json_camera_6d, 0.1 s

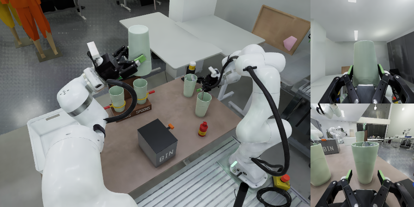R 281 -123 1392, -96 25 -8, -24 -70 68, 83. L -51 -190 684, 85 -52 -10, 34 67 -66, 79. Camera 982, 1 -70 -72
{"right": {"position": [0.281, -0.123, 1.392], "rotation": [-0.112, -0.671, -0.733, -0.240, -0.698, 0.675], "gripper": 0.083}, "left": {"position": [-0.051, -0.190, 0.684], "rotation": [-0.408, -0.523, -0.749, 0.339, 0.675, -0.656], "gripper": 0.079}}

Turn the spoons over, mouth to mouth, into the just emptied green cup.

{"right": {"position": [0.269, -0.121, 1.391], "rotation": [-0.116, -0.670, -0.733, -0.242, -0.697, 0.675], "gripper": 0.083}, "left": {"position": [-0.051, -0.190, 0.684], "rotation": [-0.408, -0.523, -0.749, 0.339, 0.675, -0.656], "gripper": 0.039}}
